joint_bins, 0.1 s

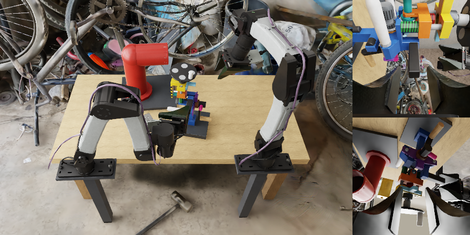R joints 18 89 91 -83 -10 97, 266 -176 687, 10 23 -97, -97 -18 -15, 38. L joints -90 115 32 85 -76 -90, 157 -41 588, 97 -24 1, 0 2 100, 43. Camera -578 26 1402, 66 -3 -75, -4 -100 0

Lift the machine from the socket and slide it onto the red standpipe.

128 128 128 128 128 128 110 130 126 129 120 130 124 127
